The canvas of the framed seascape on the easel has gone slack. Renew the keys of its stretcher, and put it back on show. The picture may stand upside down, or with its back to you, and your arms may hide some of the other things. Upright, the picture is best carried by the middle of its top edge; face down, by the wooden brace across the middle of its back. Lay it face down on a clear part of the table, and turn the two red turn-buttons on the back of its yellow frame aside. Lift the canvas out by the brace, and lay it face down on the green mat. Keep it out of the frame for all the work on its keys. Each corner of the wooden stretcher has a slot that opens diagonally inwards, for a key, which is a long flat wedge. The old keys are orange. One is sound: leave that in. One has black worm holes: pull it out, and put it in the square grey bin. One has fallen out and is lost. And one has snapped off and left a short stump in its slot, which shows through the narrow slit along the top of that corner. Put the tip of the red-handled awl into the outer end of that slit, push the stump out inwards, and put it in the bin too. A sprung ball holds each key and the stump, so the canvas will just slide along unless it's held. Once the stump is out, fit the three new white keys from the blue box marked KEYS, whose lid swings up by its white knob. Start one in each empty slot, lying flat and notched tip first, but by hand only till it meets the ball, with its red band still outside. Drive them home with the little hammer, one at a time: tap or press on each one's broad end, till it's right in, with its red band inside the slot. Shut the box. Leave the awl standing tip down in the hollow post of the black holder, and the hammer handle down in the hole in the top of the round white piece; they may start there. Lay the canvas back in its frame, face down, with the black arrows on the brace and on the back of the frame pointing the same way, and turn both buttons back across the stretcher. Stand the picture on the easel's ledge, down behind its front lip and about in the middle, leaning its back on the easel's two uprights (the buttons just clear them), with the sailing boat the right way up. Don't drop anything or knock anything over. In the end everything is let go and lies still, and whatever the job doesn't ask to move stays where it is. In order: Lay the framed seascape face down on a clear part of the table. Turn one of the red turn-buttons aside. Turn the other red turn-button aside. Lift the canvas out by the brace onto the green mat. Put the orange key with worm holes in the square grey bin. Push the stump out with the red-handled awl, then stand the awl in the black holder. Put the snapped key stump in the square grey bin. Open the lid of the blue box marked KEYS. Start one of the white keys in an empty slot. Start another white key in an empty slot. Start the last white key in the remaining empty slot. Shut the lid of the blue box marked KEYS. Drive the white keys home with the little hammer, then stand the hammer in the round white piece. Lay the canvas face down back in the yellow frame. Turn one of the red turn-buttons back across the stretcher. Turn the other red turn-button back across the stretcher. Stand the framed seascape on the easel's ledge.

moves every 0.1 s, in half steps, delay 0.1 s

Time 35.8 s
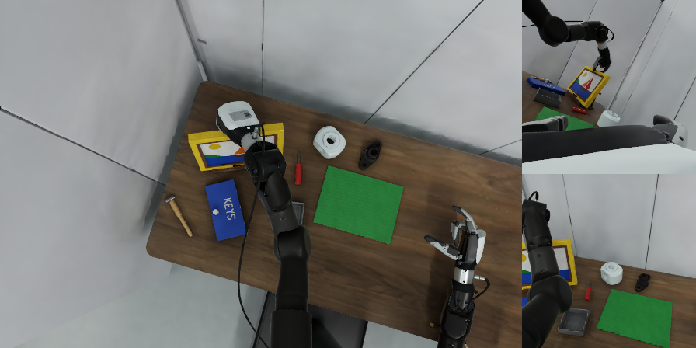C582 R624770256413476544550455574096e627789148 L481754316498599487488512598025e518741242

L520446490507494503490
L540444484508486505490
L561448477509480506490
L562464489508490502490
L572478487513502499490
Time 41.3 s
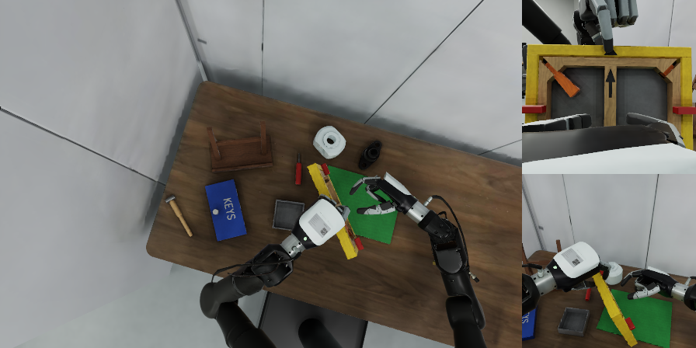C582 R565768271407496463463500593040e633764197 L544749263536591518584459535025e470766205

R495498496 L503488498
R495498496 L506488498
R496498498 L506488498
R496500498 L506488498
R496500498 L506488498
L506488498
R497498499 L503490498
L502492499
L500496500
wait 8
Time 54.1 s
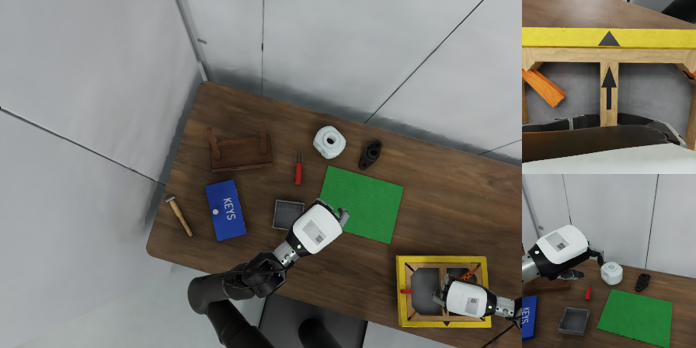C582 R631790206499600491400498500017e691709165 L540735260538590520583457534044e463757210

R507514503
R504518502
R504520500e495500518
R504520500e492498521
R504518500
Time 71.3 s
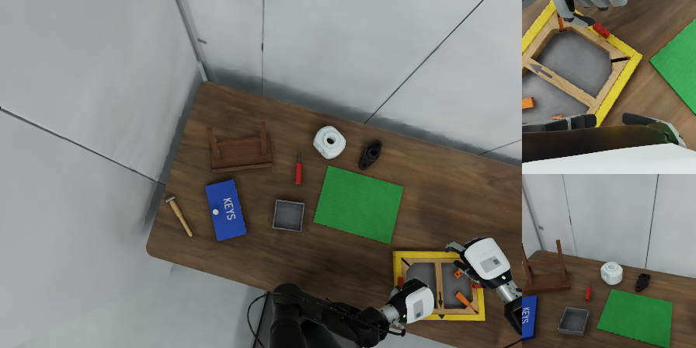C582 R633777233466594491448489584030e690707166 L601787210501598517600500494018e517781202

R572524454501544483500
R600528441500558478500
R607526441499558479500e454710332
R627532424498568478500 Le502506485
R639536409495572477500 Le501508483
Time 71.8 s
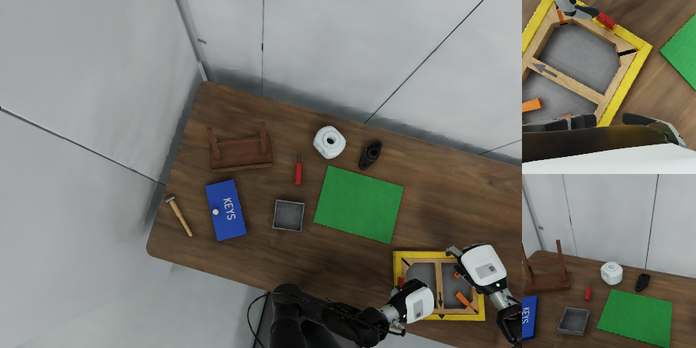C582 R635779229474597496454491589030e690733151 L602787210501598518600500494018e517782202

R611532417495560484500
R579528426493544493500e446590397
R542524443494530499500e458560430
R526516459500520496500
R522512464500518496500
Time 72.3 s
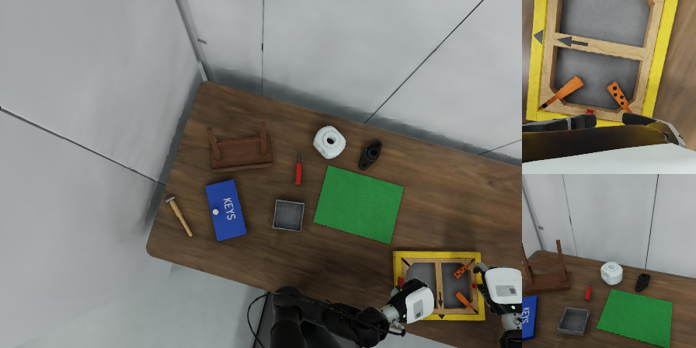C582 R654784216485599501486497599030e680754129 L601787210501598517600500495018e517782200

R518512469497514495500e471532469
R513510480498510497500e466538477 Le502504489
R509506485501508497500 Le501504487
R510504486501508497500
R510504486501508497500e470530483
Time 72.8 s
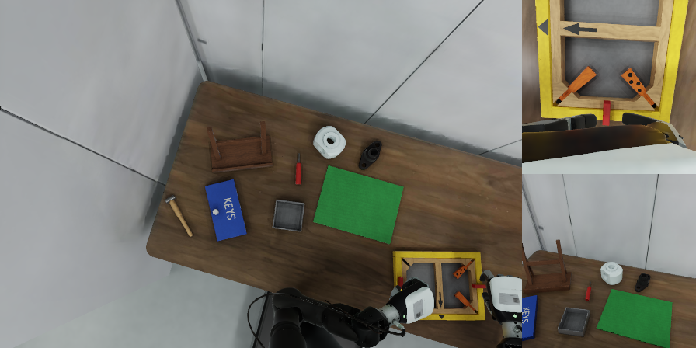C582 R658786211489599501496499600030e675760123 L601787210501598518600500494018e517783199

R509504487501508497500e463536486
R507504488500508500500
R507504488500506500500
R507500493e477520493
R503500498e479520497
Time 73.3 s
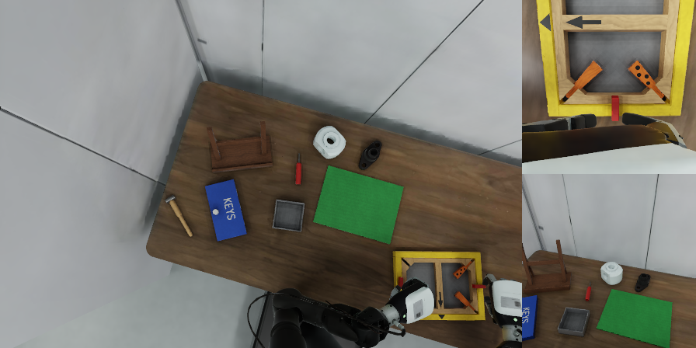C582 R661787208491600501501499600030e670765120 L602787210501598517600500494018e517783198

hold
hold
hold
hold
hold
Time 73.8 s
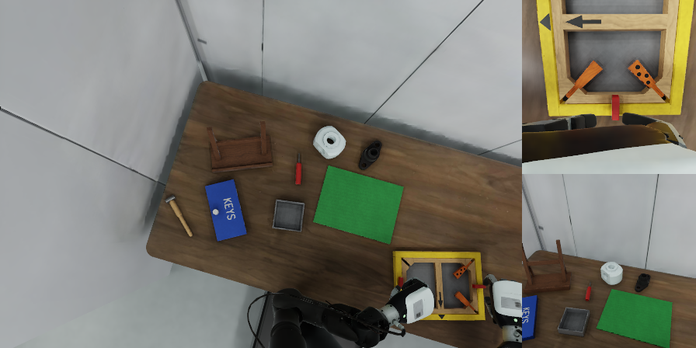C582 R661787208491600501501499600030e668767120 L602787210501598517600500494018e517783198

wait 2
R500512504499498498500
R500524512499496498500
R500532512e468526499
R498532508498496501500e466530498
R497522507
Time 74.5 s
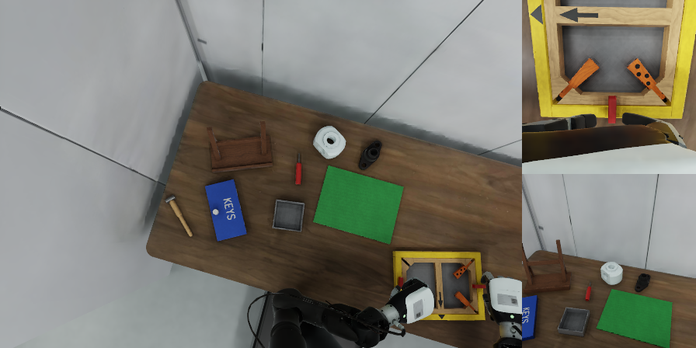C582 R661791210492600500499500600030e665769120 L602787210501598517600500494018e517783198

R499516503
R501516502
R500514500
R500510500500500500481e483512496
R501508502500500500481e485512498
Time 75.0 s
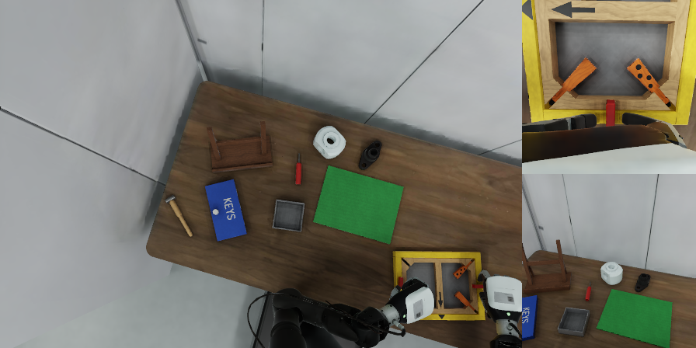C582 R661795210492600500498500600025e662772119 L602787210501598517600500494018e517783198

R501506502501500502484
R503504501501500502493
R502502499500500500495
hold
hold
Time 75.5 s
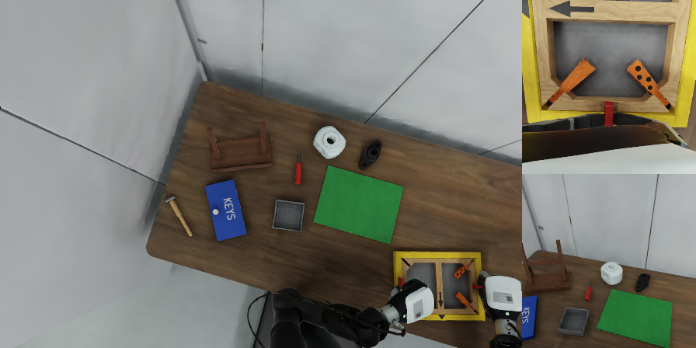C582 R661796210492600501498499600010e661772119 L602787210501598517600500494018e517783198

R502502499500486500496
R502500499500472500496
R507502496497464499496
R508502495497462499496
R510500496499460498496
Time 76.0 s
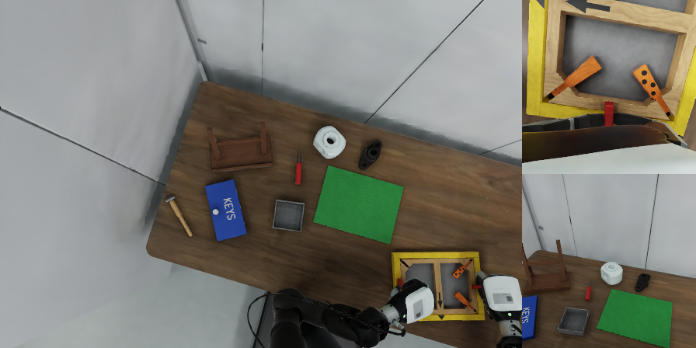C582 R660796211491600500479498598009e666766117 L602787210501598517600500494018e517783198

R510500496499460498496
R511500498499460498496e565420506
R511500498499460498496e566416515
R512500497498458497496
R512500500498460497496
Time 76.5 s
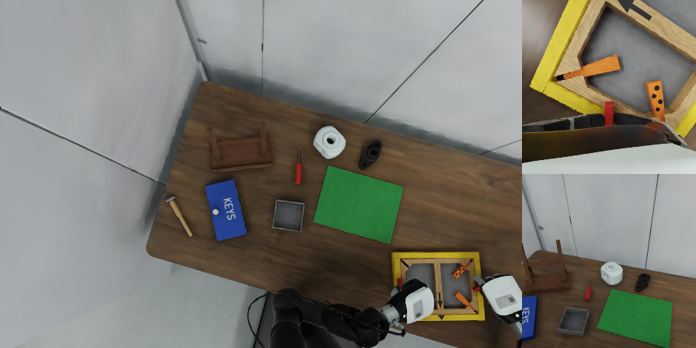C582 R660795210492600498446497584009e679751117 L602787210501598517600500494018e517783198

R512500500498460497496e561404547
R510500501498460497496e563386562
R513500499497458495496
R514500500498458494496
R517498504498460494496
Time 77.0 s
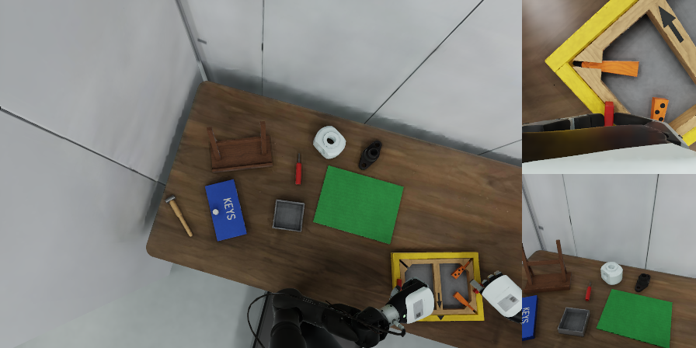C582 R660796209492600495420496560009e691731129 L602787210501598517600500494018e517783198

R515498505498460494496
R513498506498458494496
R513498506498456494496
R514498507501456494496
R513498509501456494496
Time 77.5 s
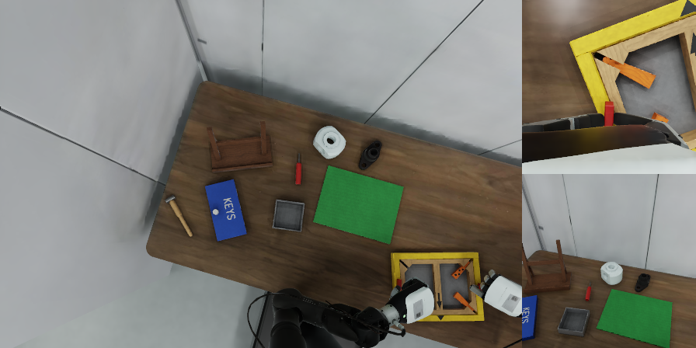C582 R660795209495600493404497529009e694718147 L602787210501598517600500494018e517783198

R512498511500462496496e490478573
R509498511500468496496
R508498509500482496514
R506500510501496497505
R504500507
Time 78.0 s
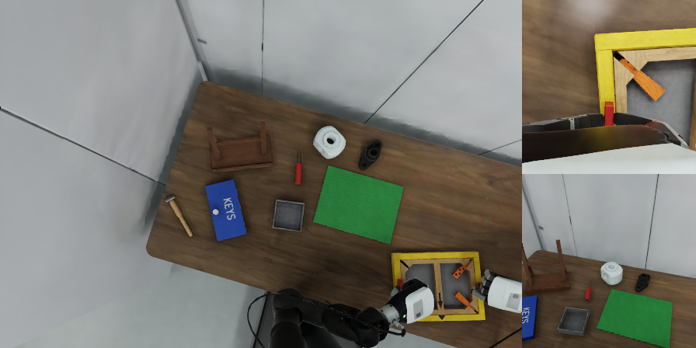C582 R661795210498600492400498504010e693715160 L602787210501598517600500494018e517783198

R502500503
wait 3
R503496501502500499516
R503494498502500499516
R501494497502500499509e500484507
R499494498e498484508
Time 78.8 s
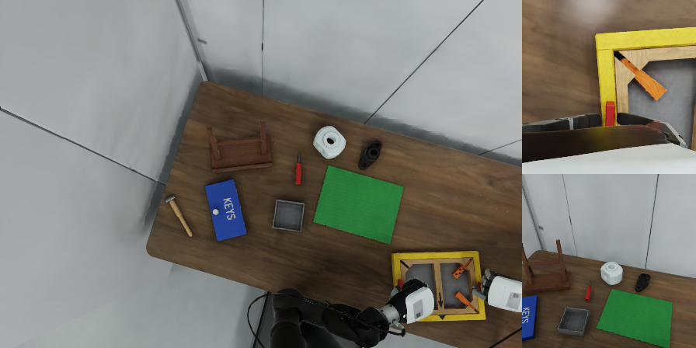C582 R662795210499600492400499504017e692714160 L602787210501598517600500494019e517783198

R500496500
R498494504
R497496502
R497496502
R498496501
R497496502
R497496502
R498496501
R498496501
R497496502
R496498500
R497496502
R498496501
R496474500 L484496520
R496452500 L468490539
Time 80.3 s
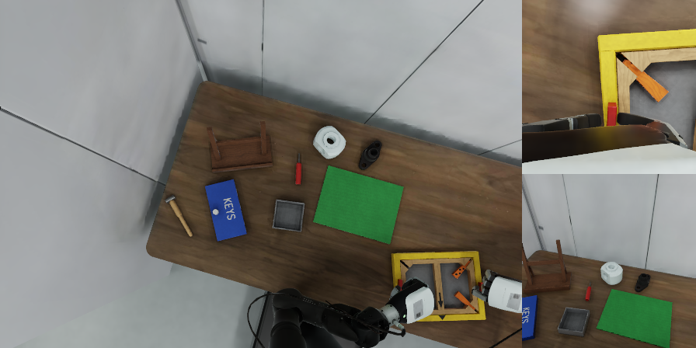C582 R662795209500600492400501503018e692711161 L601787210502599517600499494019e516783199

R488446503507500503505 L452486559
R481452503511500502505e501456487 L447484569
R474458500513498501500e501456490 L445482571
R463464495519496500507 L445482573
R452468495524496501507 L445482573
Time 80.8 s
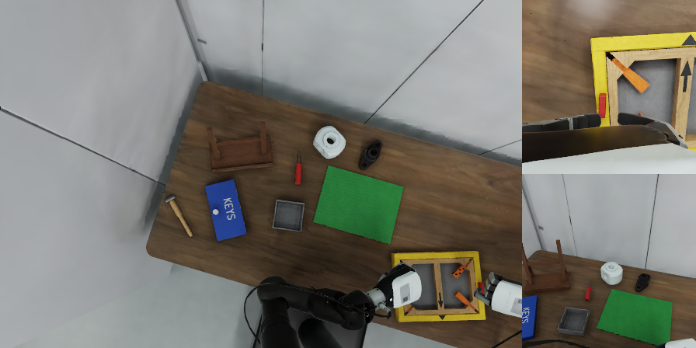C582 R659786209500600499400500502020e693704158 L592784221503599515600498493019e506778208

R441472490525496503506 L443484574506496501500
R459482491517498504500 L460488552e446460542
R459494488515496502507 L459490550e445456540
R457504492522496500507 L455488555
R442506487524496504505 L444484569
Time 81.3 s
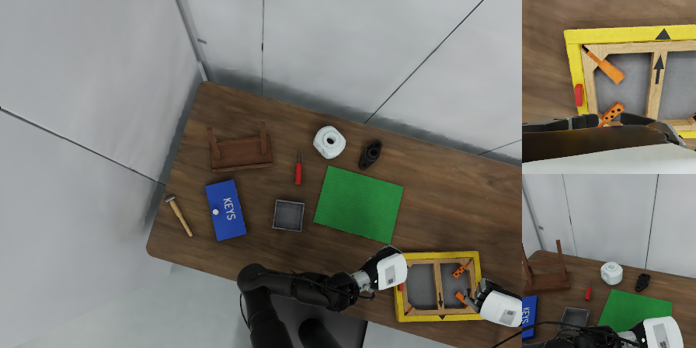C582 R649782209501598517400501500026e694702152 L582781232504599516600498493019e492770216

R459504488514498503500 L457488556504496502500
R463516486511498502506 L461490551
R462522493517496501506 L463490545
R457526489515496502500 L463492545
R458524486510496505500 L466490543
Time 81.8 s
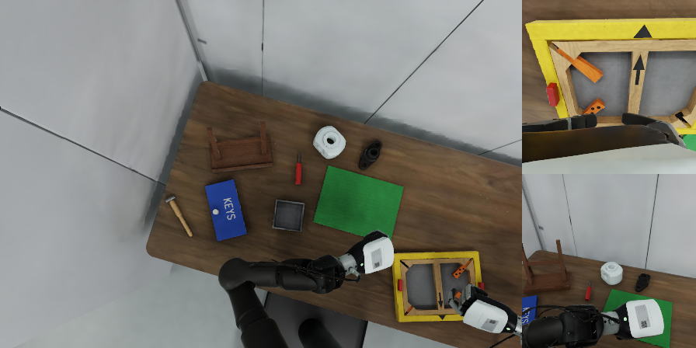C582 R640785208501594533400502498029e694707151 L574778243503599517600498494019e481762220

R467520490508498505500 L474492533e470464517
R480512491 L482494524e479468516
R484510494504498502500e501528483 L482496521
R485510495506498501500e500532478 L485496517
R487514494506500501500 L486496519
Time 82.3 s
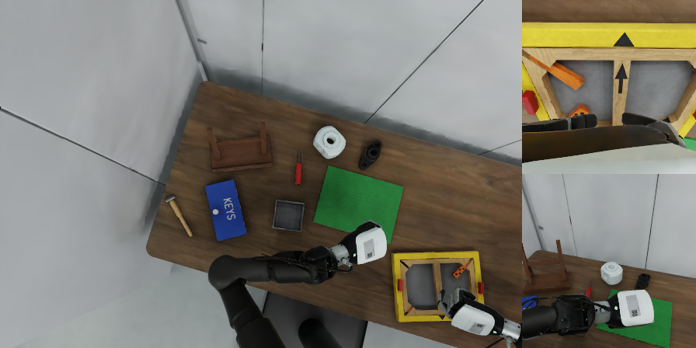C582 R635789207500592539400501497029e694713151 L569777248503598517600498494019e476756222

R486514493 L487496518
R485512495504498502500 L487496518
R485508498507498503500e498530485 L487496518e486474511
R489506498e499528479 L490496514e487474513
R496504498 L492498510
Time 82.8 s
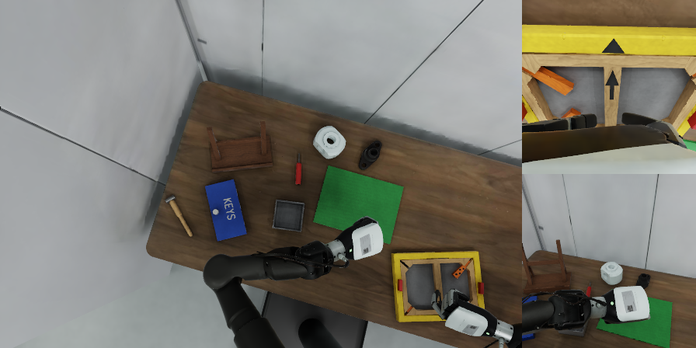C582 R632792207499590543400501496029e694718149 L567776251503598518600498494019e473753223

L496498505
L498498504
L498498504
L498498504
L499498503
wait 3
R498512504
R496522509503500501500
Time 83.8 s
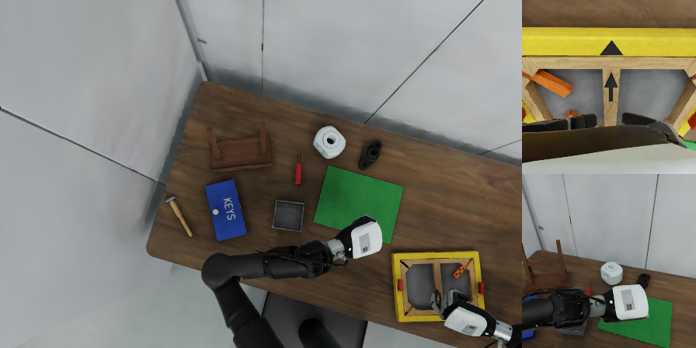C582 R632792206499590543400500496029e694720148 L566776252503598518600498494019e472751224

R498520508
R498516508
R498516508e495528489
R499514510e495532484
R502514506
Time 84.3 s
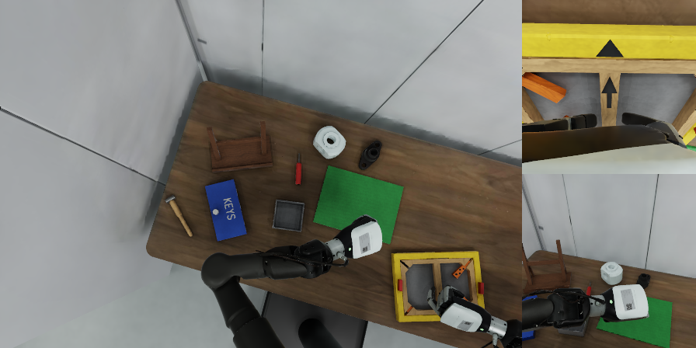C582 R632797209499590544400501496029e693725149 L566776252503598518600498494019e472751224

R502516506
R500516504
R499510506500498500486
R500504507500498500486e496516493
R500502507500500500475e496514490
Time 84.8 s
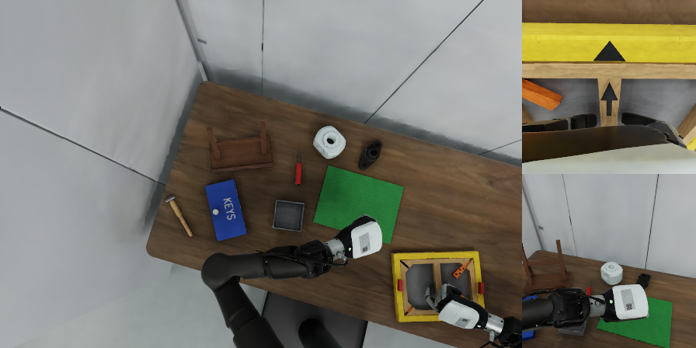C582 R632800210498590544400500495025e692729148 L566776252503598518600498494019e472751224

R500500504501502502483
R501500502500502500488
R500502500500500500488
R500500500500500500488
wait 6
R500486500 L479500504492490498500
R499470503 L457500506484478494500
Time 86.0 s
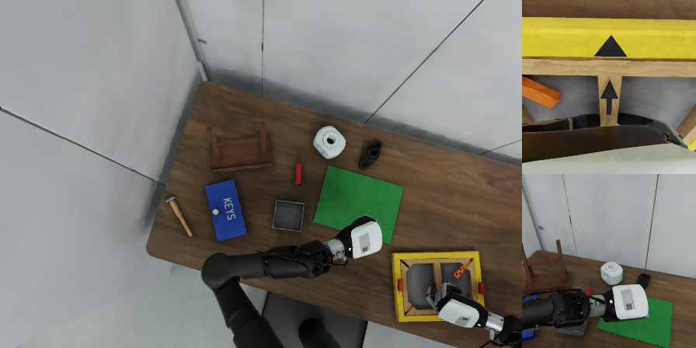C582 R632800210498590544400500496017e692730147 L566776252503599517600498495019e471751223

R498458501 L434502509479470492500
R500450504 L424506504476466492500
R502438506 L418508502477466493500
R501428509 L415508497477466493500
R501446509 L441508497485480498500
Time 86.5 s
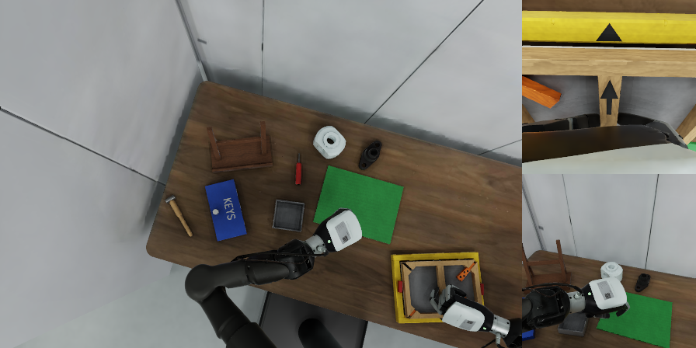C582 R631791209498591542400500495017e693725146 L552775253509600500597492521019e462750216

R491460520e502492496 L441508493486480497500
R482470524e500502507 L433504488482476495500e462504444
R479470523 L439506489486478497500e468510447
R465472534 L436508486485480498500
R454472551 L434508478482478497500
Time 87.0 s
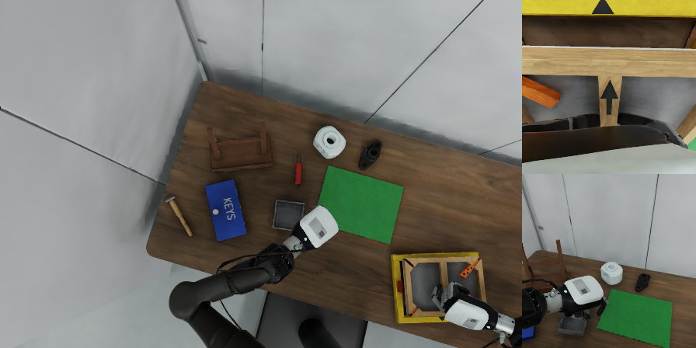C582 R629785213500591542400501496017e694722147 L538776252514598489592492539019e453748205

R447468558 L430508483485478498500e464494440
R442468558507498503490 L430504480487478499500e469498437
R443474560505498504490 L430506471485478498500
R441476564 L429508467483478499500
R460480545 L449506480489486502500
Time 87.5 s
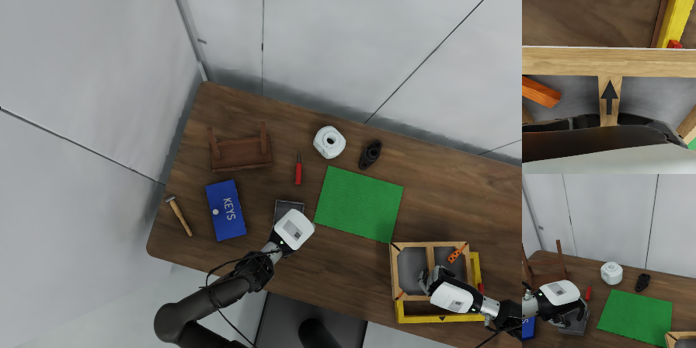C582 R618781224499591542400501496017e691727158 L523776248520596479583495555019e445746194

R460480545 L464504485494492502500e493508464
R454486551 L473500484493492500500e499518465
R443484563 L471502481492490498500
R459484543e479496556 L480504484494494499500
R459486543e476492556 L489504490
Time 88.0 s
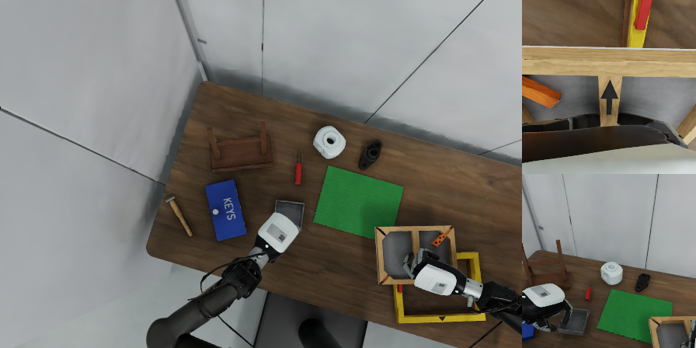C582 R608780235499590543400500496017e686731171 L515776244521594474578499562019e442745186

R455494552 L498502497e511524491
R444494564 Le516530492
R459492543 L503500498
R459496540 L503502498
R455502548
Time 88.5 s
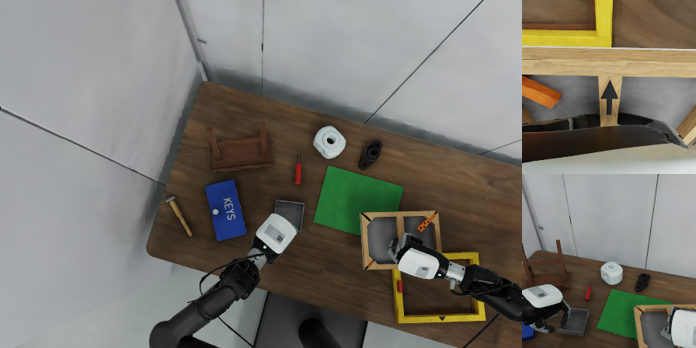C582 R598780245498590544400500495017e678732184 L514776244522594474578499563019e443748184

R445506559e448504564 L501502497e513522494
R458500539e465494546 L500502496e515526493
R459500540
R456506550
R446512561
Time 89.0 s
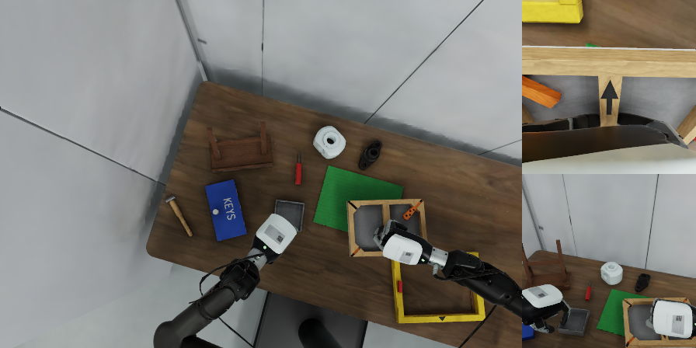C582 R589783255499590543400501496017e670734194 L514776244522594474578499563019e445751183

R460504538 L499504498
R459506536
R460510542 Le508512497
R459514547e447502539 Le508514497
R467504530e463494528
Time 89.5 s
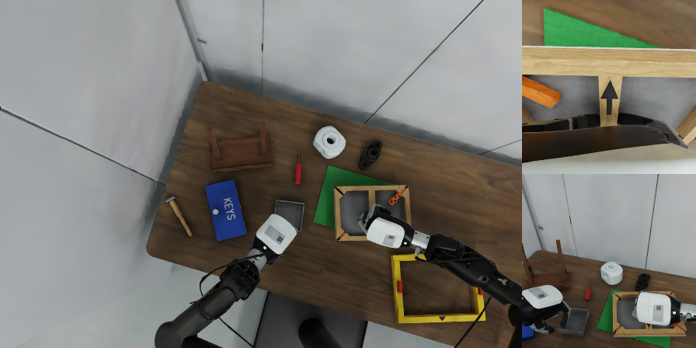C582 R580788265499590543400501496017e659737202 L514776243521594474578500563019e445752183

R475506523
R481510522
R486514523
R487508513
R493506507
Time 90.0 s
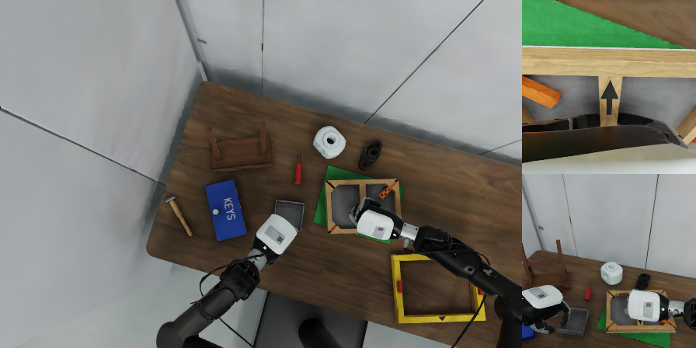C582 R575791270499590543400501496017e652739206 L514776243522594474578499563019e446753183

R496506505
R498510504
R498510504
R498510504
R498508504
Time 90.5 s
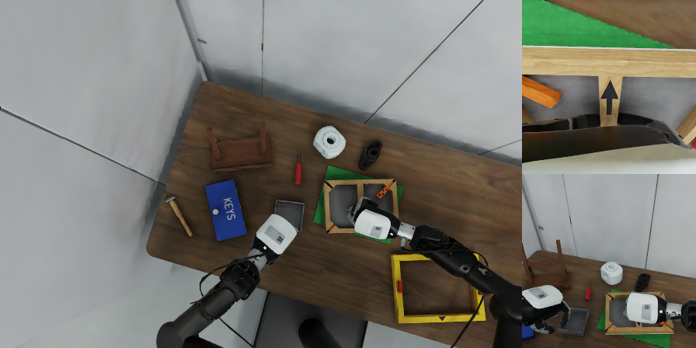C582 R574795270499590543400500496017e650741206 L514776243522594474578499563019e446753183

R498502504
hold
R498494504
R498494504
R499494503
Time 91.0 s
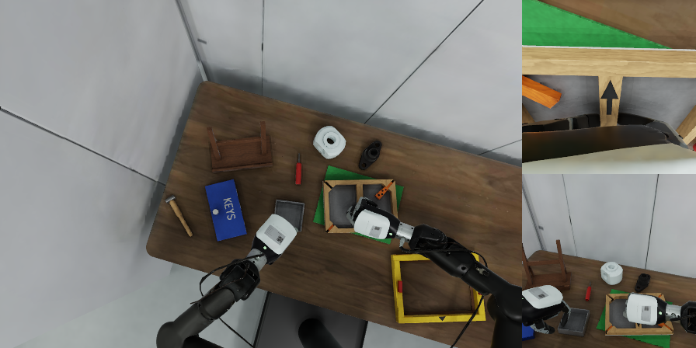C582 R574796270498590543400500496017e649742206 L514776243522594474578499563019e446753183

R498496501
R499496503
R501496502
R501496502
R499496503
hold
R502496503
R501496502
hold
R499504503
R498510504502500499490
R496514505
R497510502
R498510501
R501510502
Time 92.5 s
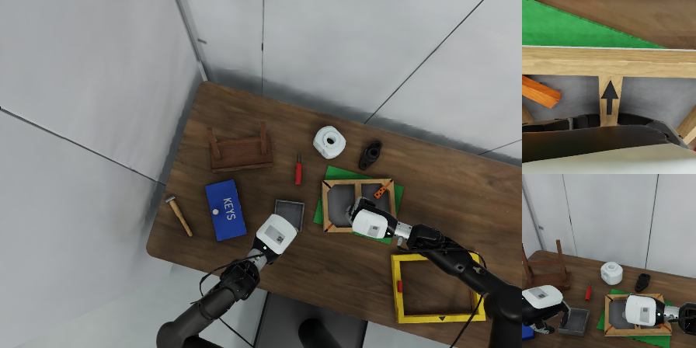C582 R574798271499590544400501495017e648743206 L514776243522594474578499563019e446753183

R500508500500498500514
hold
hold
R501500502500500500494
R501500502500500500493
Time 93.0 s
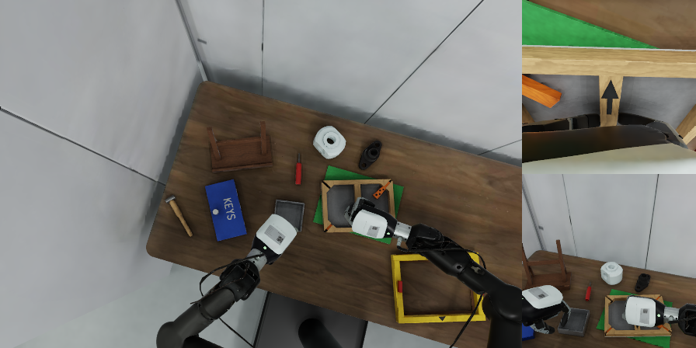C582 R574799270498590544400500494020e647744206 L514776243522594474578499563019e446753183

hold
hold
hold
hold
R501498497499500498519
R501496494499500498519
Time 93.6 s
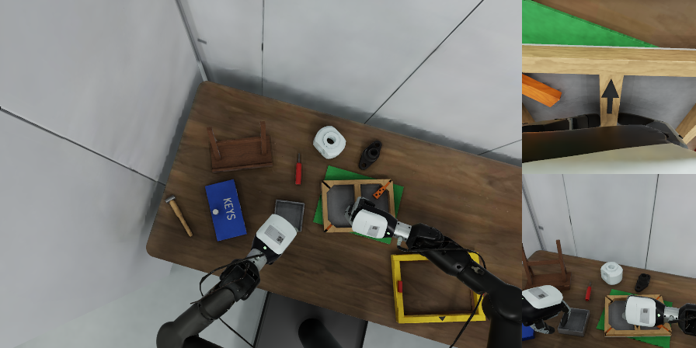C582 R574799271498590544400500494020e647743206 L514776243522594474578499563020e446753183

R501496494500500500511
R502500496500500500505
R504502500
R504502500
R504502500
R504502500
R504502500
R504502500
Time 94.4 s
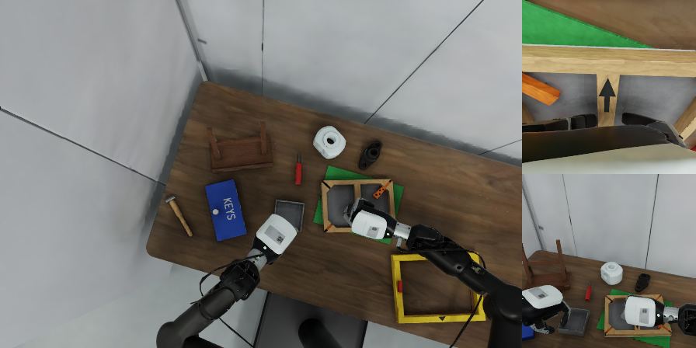C582 R573798270498590544400500494029e648743206 L514776243522594474578499563020e446753183

hold
hold
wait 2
R499478498 L515496519504506500500
R498454501 L529494538508514497500
R496446500501500502496 L547488555514520496500
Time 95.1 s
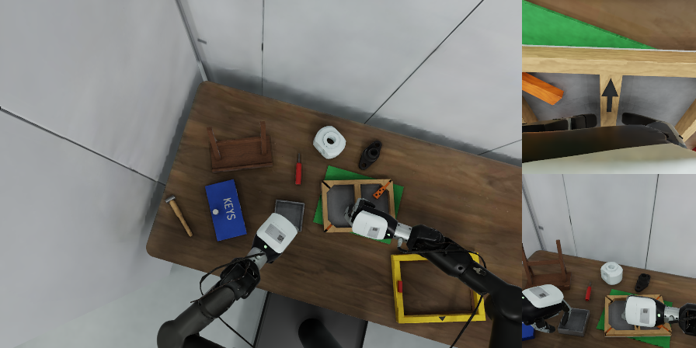C582 R573797270498590544400501494029e649742206 L515776245521595475579499561020e447753185

R494452499 L554484563516522495500
R493466493 L557484563516522495500
R485482481498502501493 L560484561517522496505
R477494472498502501493 L565486558515524498505
R473498465498502501500 L564486552515526498500
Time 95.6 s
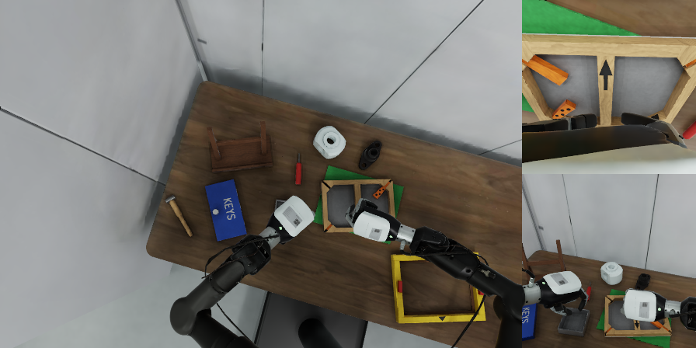C582 R572789268499590545400501496026e651738206 L526775258518597481589492545020e454755198

R464502454498504501485 L565488549513526499500e530480569
R453508442499504503485 L565490546514526500500e528472570
R450508437498502504500 L560492542514524503500
R454510444498502504500 L562492541515526502505
R461508454499502503496 L571492540515530502505e539470568
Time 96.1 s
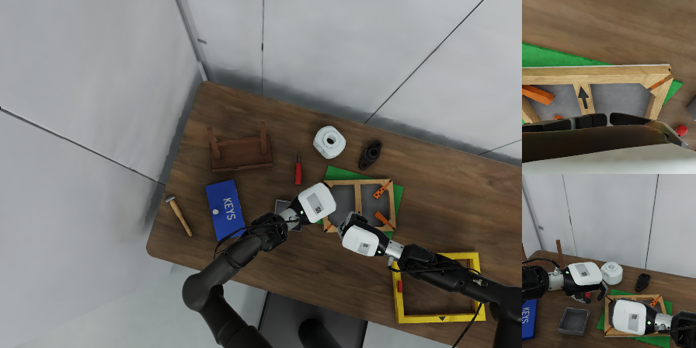C582 R564789258501590544400501501003e651742205 L539775268513599489596490525021e462752213

R472506468 L561494528510524501500e525462558
R483502480 L559496529512526504500
R494500494 L563502531515530505500
L548498524512522504500
L547498522513524506505
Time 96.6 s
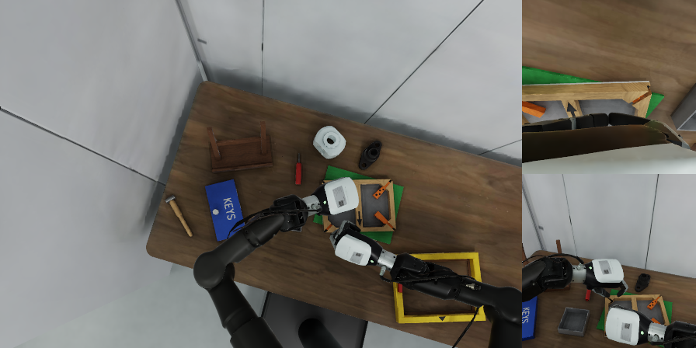C582 R560790253500590544400500501000e649745204 L555777274510599495600490501022e469744226

L560504523516530506505e542408570
L543502520513522506500
L543500522516524506500
L557506518517530504500
L566516515516538506505
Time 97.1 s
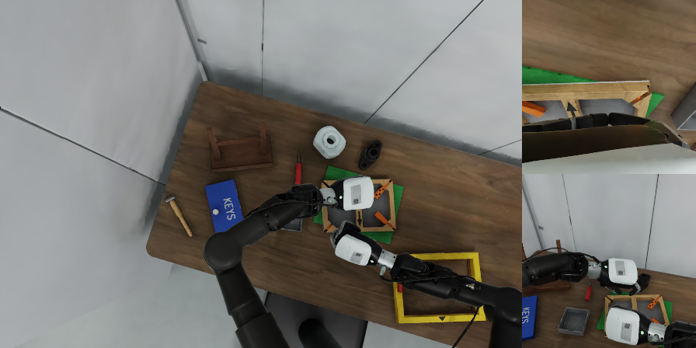C582 R560790253500590544400500501000e649745204 L565779278506600504598495480024e478730238

L570516510518540505505e600430552
L567516512521538508500
L560518509520536506500
L544510503511522502500
L535512499509520504500
